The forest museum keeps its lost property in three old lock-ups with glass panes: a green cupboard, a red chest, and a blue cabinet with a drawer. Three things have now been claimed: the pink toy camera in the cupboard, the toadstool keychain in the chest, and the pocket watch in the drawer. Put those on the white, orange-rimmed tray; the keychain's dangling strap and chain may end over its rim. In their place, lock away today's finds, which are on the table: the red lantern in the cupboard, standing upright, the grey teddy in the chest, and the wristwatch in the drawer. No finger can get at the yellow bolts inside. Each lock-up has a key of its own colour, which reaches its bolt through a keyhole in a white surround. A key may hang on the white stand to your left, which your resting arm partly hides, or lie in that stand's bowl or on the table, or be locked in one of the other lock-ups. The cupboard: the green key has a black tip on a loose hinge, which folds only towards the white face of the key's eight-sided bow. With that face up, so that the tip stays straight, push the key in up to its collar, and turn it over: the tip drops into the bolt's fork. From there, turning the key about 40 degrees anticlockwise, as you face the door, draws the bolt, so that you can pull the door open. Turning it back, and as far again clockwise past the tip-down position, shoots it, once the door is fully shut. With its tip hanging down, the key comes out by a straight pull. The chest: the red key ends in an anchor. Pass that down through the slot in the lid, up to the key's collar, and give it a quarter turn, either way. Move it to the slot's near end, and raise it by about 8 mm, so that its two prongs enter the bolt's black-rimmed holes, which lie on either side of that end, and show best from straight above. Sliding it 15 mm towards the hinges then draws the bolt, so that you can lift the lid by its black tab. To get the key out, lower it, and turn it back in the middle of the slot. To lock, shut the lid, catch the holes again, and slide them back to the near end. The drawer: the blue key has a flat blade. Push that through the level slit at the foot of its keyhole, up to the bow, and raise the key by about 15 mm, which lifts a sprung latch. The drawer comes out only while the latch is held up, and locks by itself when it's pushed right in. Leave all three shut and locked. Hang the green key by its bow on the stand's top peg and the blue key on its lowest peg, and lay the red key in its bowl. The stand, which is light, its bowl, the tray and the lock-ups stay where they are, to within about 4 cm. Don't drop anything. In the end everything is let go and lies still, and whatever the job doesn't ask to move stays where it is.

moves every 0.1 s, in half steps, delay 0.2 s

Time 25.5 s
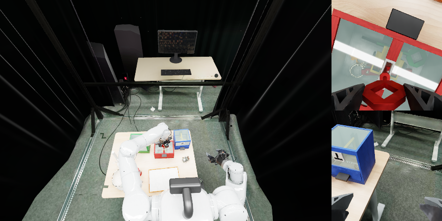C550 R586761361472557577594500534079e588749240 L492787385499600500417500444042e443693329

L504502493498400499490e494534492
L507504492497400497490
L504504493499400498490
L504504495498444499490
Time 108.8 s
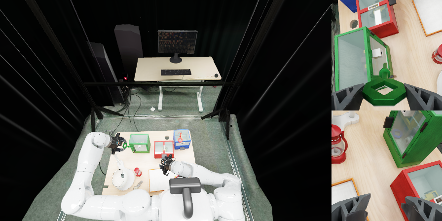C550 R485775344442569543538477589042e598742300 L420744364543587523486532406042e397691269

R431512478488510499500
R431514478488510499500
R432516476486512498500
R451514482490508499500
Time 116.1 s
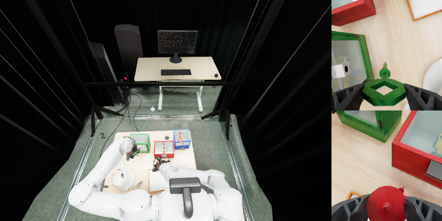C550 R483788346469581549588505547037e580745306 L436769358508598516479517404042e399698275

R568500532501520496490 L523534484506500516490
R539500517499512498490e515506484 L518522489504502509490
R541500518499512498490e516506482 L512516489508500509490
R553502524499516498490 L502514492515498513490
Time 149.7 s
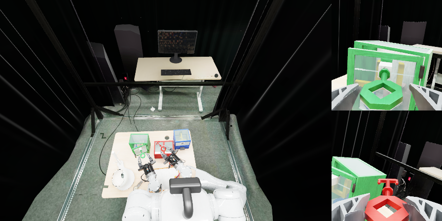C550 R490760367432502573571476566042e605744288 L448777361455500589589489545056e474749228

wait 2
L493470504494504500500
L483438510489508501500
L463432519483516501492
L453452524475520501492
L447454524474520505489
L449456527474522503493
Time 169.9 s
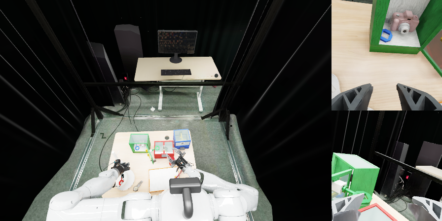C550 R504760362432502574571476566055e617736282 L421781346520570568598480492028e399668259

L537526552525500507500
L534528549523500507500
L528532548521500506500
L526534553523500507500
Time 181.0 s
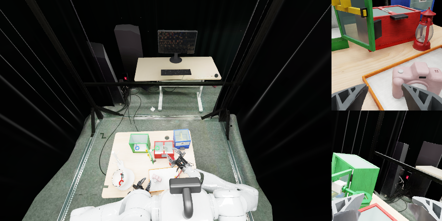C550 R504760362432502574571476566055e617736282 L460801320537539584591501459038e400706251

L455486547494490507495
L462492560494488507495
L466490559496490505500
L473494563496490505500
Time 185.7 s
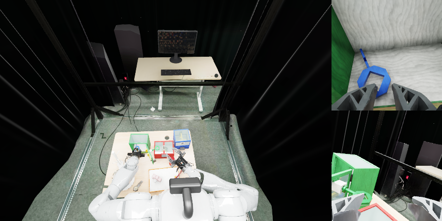C550 R504760362432502574571476566055e617736282 L432806386498561579599510494017e412730266

L500508506
L502508507
L502508509
L502506507
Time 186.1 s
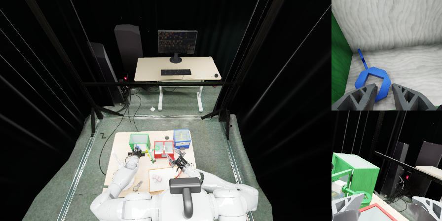C550 R504760362432502574571476566055e617736282 L431808387498561579599510494017e413731267

hold
hold
hold
hold
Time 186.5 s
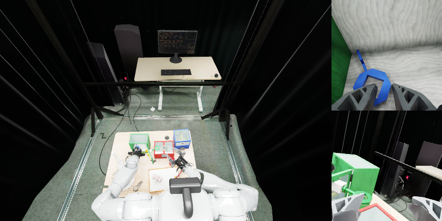C550 R504760362432502574571476566055e617736282 L431809388498561580599510494017e414732268

L501500498498502501484
L501500498498502501484
L500500500500500500492
L500500500500500500492
L500500500500500500492
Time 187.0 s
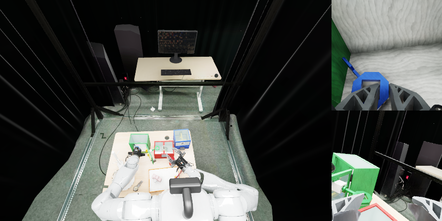C550 R504760362432502574571476566055e617736282 L432809388498561579599511494009e413732268

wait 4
R506500495490494512500 L508490494500506500492
R512498489481490524500 L518478489500510500492
R520502489478492525500 L523472469500520500492
R517502486476492524500 L526472453502530501492
R514502487479492523500 L511474441502522501492
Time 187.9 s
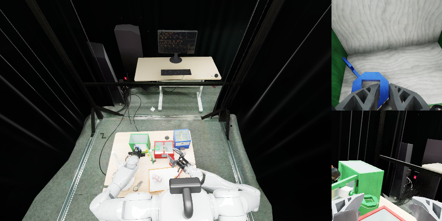C550 R505759360429501570570491571055e619735282 L434806386503562579599510488009e411729267

R513500489484492520500 L507478433500512500492
R512504493485494515500 L508482442500508500492
R512504493485496515500 L511470447502508494492
R511500491485494516500 L515456448503508488492
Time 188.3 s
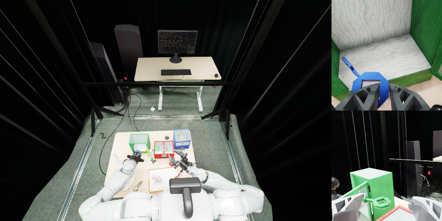C550 R507759357424498565565513575055e622732280 L436802374514561578596511475009e404717261

R511504491485494516500 L514454450503508488492
R512502493487494515500e504498487 L520450454504510487492
R510504493485494515500 L521444456507512483492
R514502494485496516500 L521444456507512483492
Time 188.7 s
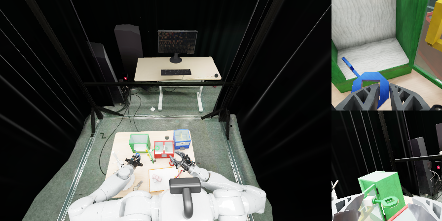C550 R508759355421495561557531576055e623730279 L439792363524557579595502470009e399701259

R510502495491498510500 L514466467503508490492
R509504496491496510500 L518466466501508488492
R509500492487494515500 L524450461505510483492
R512502493485494515500 L523446457505512483492
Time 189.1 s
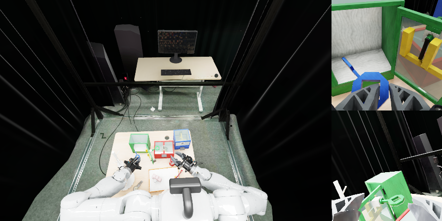C550 R510759354420493560552543574055e624730278 L442783357533551580593495464009e397687262

R508502494491496510500 L515470469501506488492e507452527
R509504496491496510500 L522470473503506488492e506466523
R510502493485494516500 L539456467507512481492
R510502493485496516500 L537456467506512481492
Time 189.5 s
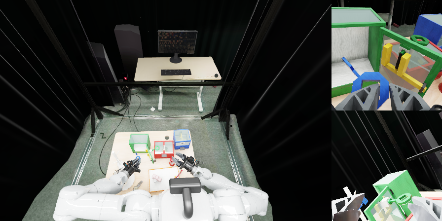C550 R511758352419490557544554572055e625729277 L445774350543543579590486459009e398675267

R511504491485494516500 L541460472506510481492
R512502489482492518500 L555458476509512478492
R510504493485494515500 L549466481506510479492
R510502493485494515500 L553472488506510479492e494528477
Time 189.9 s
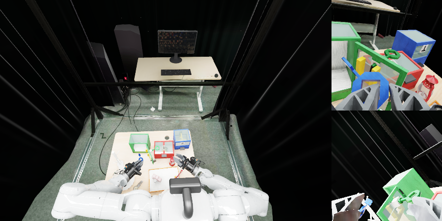C550 R513758350418484555530569565055e625729276 L456764343557530576582474449009e398672268

R511502491482494518500 L565472492509512478492e491544472
R511502491485494516500e496508486 L564472496509510478492
R509504492487494517500 L565478498508510479492
R510502493485496516500 L572482502508510479492
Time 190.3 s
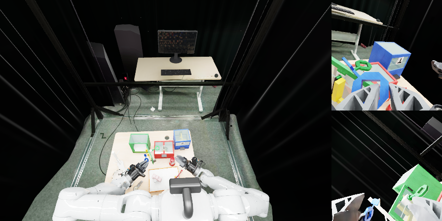C550 R515758348417480552518579558055e625730275 L467759341566518573573465442009e397679264

R509502492485496516500 L573482507509510478492
R506502493491496510500 L546486507506506485492
R506502495491496510500 L543488508508504488492
R509500492487494515500 L561488505509508484492
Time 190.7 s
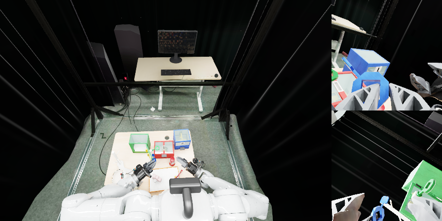C550 R517758346418476552507586551055e624731273 L480757340573505569564458436009e397693260

R509502492485494516500 L571484506509510478492
R506502495489498509500 L545486509506506485492
R506500493490496512500 L545488509506506487492
R509498492487494515500 L561488505507508483492
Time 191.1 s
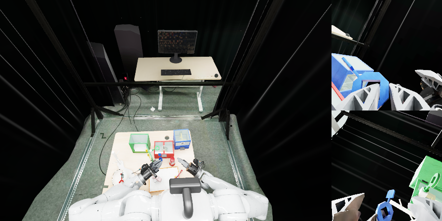C550 R518758345418473551497590544055e624731273 L492755341576494564555454430009e400706256

R509502492485494516500 L570486504509510478492
R506502493490496512500 L546490505506506485492
R506504495491498508500 L538492507505504489492
R506502495491496510500 L541492503503506488492
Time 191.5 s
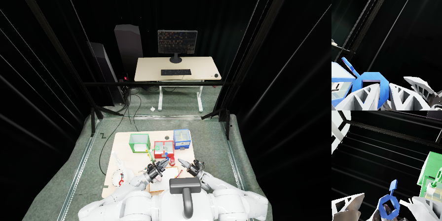C550 R520757343420468550486592535055e623732272 L504753341579481559545451425009e406721255

R504502493491496510500 L541492503503506488492
R504502495491498508500 L532492503505504491492e530540498
R502502494494498507500 L526494503504504493492e526534495
R501502496496498505500 L517496505502502492492
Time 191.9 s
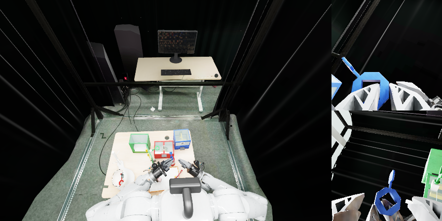C550 R521757343421466551479593529055e623733271 L513752342579474555537450422009e412729256

R503502497 L513496504502500494492
R503502497497498503500 L512496503501502496492
L510496501
R503502497492498506500 L503496503
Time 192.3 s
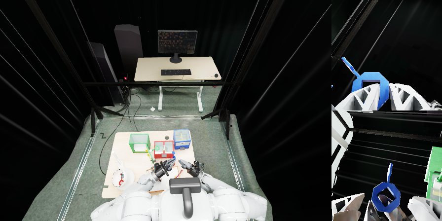C550 R521757342421465550476593527055e622733271 L516752342579470553534450421009e415734256

R506500493488496513500
R507500490487494515500
R507502492488496513500
R503502497494498507500
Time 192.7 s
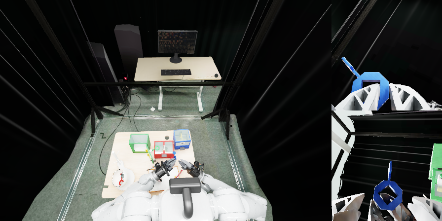C550 R522757341423462551467593519055e622733271 L517751342579470553534450421009e416734256

hold
hold
hold
hold
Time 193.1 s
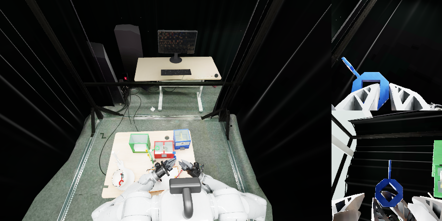C550 R523757341423461551465592517055e621734271 L516751342579470553534450420009e416734256

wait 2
R482492503496500499500
R469486508494502500500
R468482510495502503500
R474488509
R482488511
R487490511
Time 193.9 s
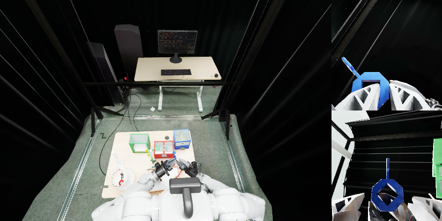C550 R517755342424463553465593513055e620735271 L516751342579470553534450420009e416734256

R491494508
R492496506
R492496506
R492494506
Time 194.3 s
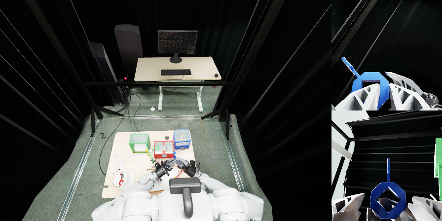C550 R515754344424463553465593513055e619736272 L516751342579470553534450420009e416734256

R492494506
R492494506
R494496507
R496498505500500500460
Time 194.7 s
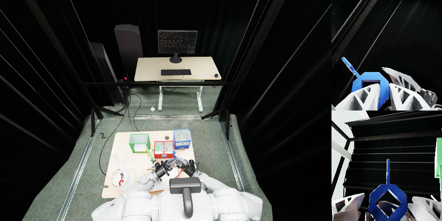C550 R513753345424463553465593513055e618737272 L516751342579470553534450420009e416734256

R499500502498500499460
R501500502498500499460
R502498501500500500461
R502498501500500500461
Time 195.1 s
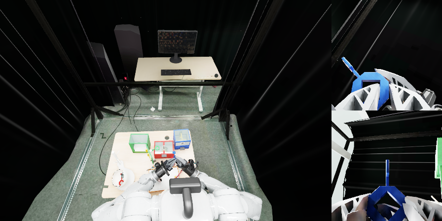C550 R512753345424463553465593513040e618737272 L517751342579469553534450420009e416734256

R502500501500500500461
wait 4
L501502498501500498514
L500502500501500498506
hold
hold
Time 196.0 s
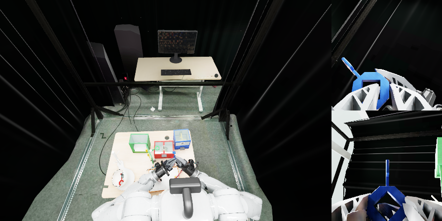C550 R513753345423463553465593513040e618737272 L516751342579469553534450420014e416735256

hold
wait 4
L488504490
L476510483
R512522516498502493490 L471524483500496508500
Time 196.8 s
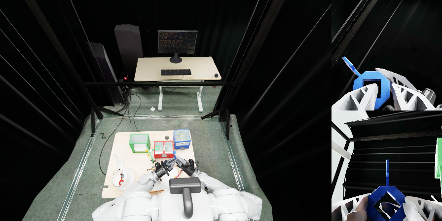C550 R513753345424463553465593513040e618737273 L516751342579468553533450420015e416734256

R525544534495502488490 L472532490497494516500
R529546537496502486490 L476528491498494514500
R527544537496502486490 L484528497497492516500
R528550539496502486490 L493534504496490522500
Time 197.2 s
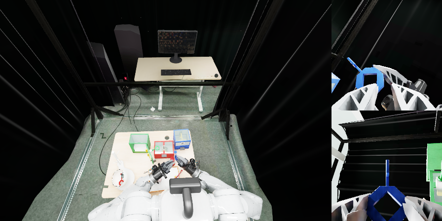C550 R517759350422470555471595511040e619737274 L510757339579475555539452422015e412730254

R527546537496502486490 L494528505496492520500
R526544539495502488490 L494528505496492520500
R528548539495502488490 L496534505495490524500
R526546539496504486490e491508504 L497530503496490520500
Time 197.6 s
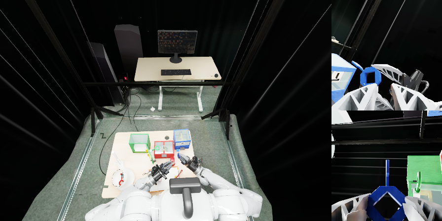C550 R522769357420479557480598507040e619736276 L509764340578489562552457426015e411728253

R527544537496504486490e491510504 L497528503496492520500e502500486
R528548539495502488490 L494534505496490522500
R525546536495502488490 L493526508499490518500
R524544538495502488490 L496528505496492520500
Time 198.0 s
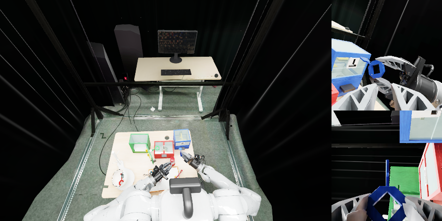C550 R528779365420489559490599504040e617737278 L508772342574504567564465432015e410727251

R527550537494502486490 L496532505496490522500
R525546536496502486490 L499528504496490520500
R511522520498500493490 L499536504495490524500
R498506506 L496542507496488528500
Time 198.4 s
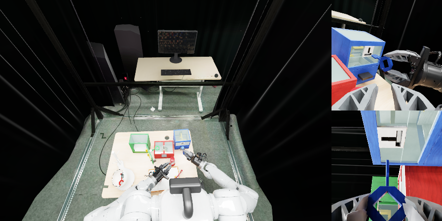C550 R534788372420498561498600501040e616738281 L506778343568515572573473437015e411727250

R496500499 L496540507497488526500
R497500497 L498532506496490522500
R497500497 L498524506497490518500
R496502499 L501510502500494508500
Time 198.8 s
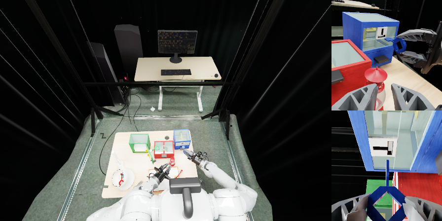C550 R535789374421500561500600500040e615738282 L505787344557530576582486444015e413730249

L502510501498496508500
L497514503499496510500
R497500497 L501510504500496508500
R497500497 L499512504498496508500
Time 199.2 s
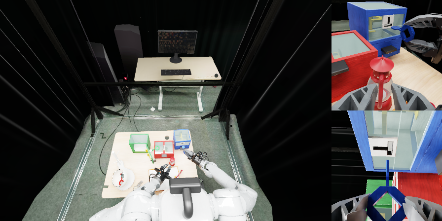C550 R535789374421500561500600500040e615738282 L504791345551537578585493448015e415732249

L499510502500498506500
L498508501500498506500
L498510501498496508500
L499508504498496506500e513510491
